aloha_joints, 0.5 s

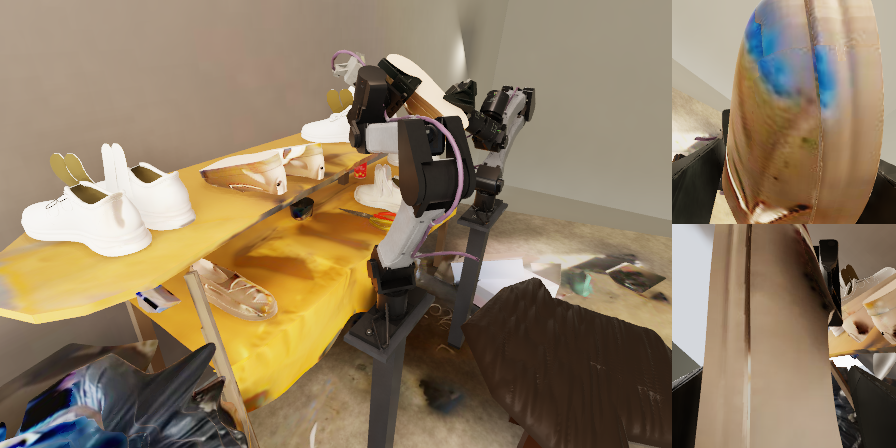R joints 89 46 21 61 39 31, 97 -36 430, 64 61 46, 66 -14 -73, 86. L joints -37 61 47 40 45 -69, 156 13 474, 8 -95 31, -66 18 73, 70. Camera -270 870 615, 53 -71 -47, -80 -60 0
[-0.654, 1.068, 0.819, 0.700, 0.784, -1.197, 0.81, 1.552, 0.796, 0.372, 1.064, 0.683, 0.542, 0.99]

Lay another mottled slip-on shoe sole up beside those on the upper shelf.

[-0.383, 1.123, 0.885, 0.862, 1.018, -1.417, 0.34, 1.553, 0.792, 0.370, 1.046, 0.685, 0.533, 1.00]
